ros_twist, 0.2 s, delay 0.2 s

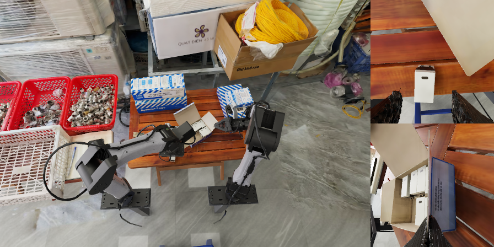R 312 -186 65, 22 85 -48, 34 -52 -78, 1. L 186 22 76, 22 0 -98, -3 -100 0, 46. Camera -166 -27 983, 48 -1 -88, -3 -100 -1

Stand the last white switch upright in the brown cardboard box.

right_twist: {linear: {x: 0.000, y: 0.000, z: 0.000}, angular: {x: 0.00, y: 0.00, z: 0.00}}
right_gripper: {position: 0.000}
left_twist: {linear: {x: -0.007, y: 0.009, z: -0.011}, angular: {x: 0.02, y: -0.02, z: -0.06}}
left_gripper: {position: 0.046}
